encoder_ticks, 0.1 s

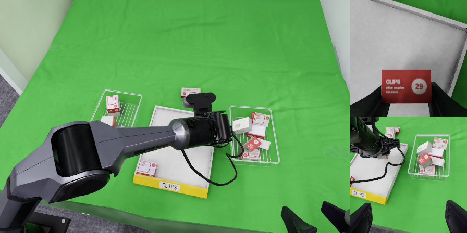R joints 6 12 -33 13 64 -6, 114 -246 273, 73 30 -61, 27 -95 -15, 73. L joints -56 133 -104 28 62 -87, 333 -53 76, 39 15 -91, 27 -96 -4, 37. Camera 12 -38 689, 51 8 -85, 15 -99 0
2121,2190,1670,2197,2782,1979,73,1406,3560,869,2363,2757,1059,37

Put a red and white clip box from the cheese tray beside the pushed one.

2137,2271,1640,2258,2785,1966,72,1441,3489,925,2260,2746,1253,27
